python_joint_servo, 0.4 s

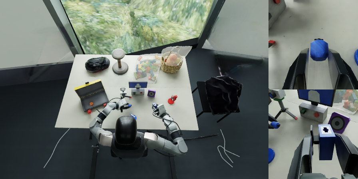R joints 34 -75 -25 -36 72 13 10, 269 -192 153, 82 45 -35, 48 -88 -1, 28. L joints -39 44 -37 1 -32 27 -43, 310 14 53, 24 -82 -51, -96 -28 0, 23. Camera -144 -41 1193, 47 1 -88, 1 -100 0
right.servo_j([0.591, -1.301, -0.439, -0.636, 1.264, 0.235, 0.173])
right.gripper.move(0.028)
left.servo_j([-0.683, 0.762, -0.639, 0.013, -0.553, 0.463, -0.753])
left.gripper.move(0.023)

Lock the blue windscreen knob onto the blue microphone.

right.gripper.move(0.000)
left.servo_j([-0.683, 0.767, -0.630, -0.001, -0.562, 0.472, -0.743])
left.gripper.move(0.000)
